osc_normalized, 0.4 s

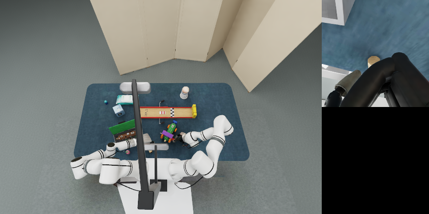R 226 -115 44, 0 91 -42, 55 -35 -76, 22, tips -17 97 116, -34 122 143, -32 80 87, -42 81 67, -56 83 55. L 176 88 51, -43 -24 -87, 49 -87 0, 46, tips -3 90 125, 12 134 146, 18 80 84, 35 78 77, 50 82 63. Camera -43 -29 1260, 43 1 -90, -2 -100 -2

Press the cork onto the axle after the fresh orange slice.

[0.000, 0.000, 0.000, 0.000, 0.000, 0.000, 0.93, 0.000, 0.000, 0.000, 0.000, 0.000, 0.000, 0.000, 0.000, 0.000, 0.000, 0.000, 0.000, 0.000, 0.000, 0.000, -0.024, -0.010, -0.042, -0.004, -0.002, 0.000, 0.18, 0.000, 0.000, 0.000, 0.000, 0.000, 0.000, 0.000, 0.000, 0.000, 0.000, 0.000, 0.000, 0.000, 0.000, 0.000]
